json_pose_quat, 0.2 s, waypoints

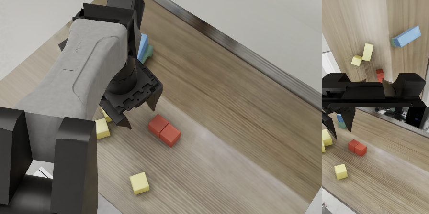R 259 116 74, 7 5 -100, 98 -17 6, 51. Camera 49 -107 750, 33 28 -90, 64 -77 0
{"arm": {"position": [0.259, 0.116, 0.074], "rotation": [0.003, 0.764, 0.643, 0.046], "gripper": 0.051}}

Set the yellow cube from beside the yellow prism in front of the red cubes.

{"arm": {"position": [0.225, 0.158, 0.076], "rotation": [-0.017, 0.851, 0.522, 0.060]}}
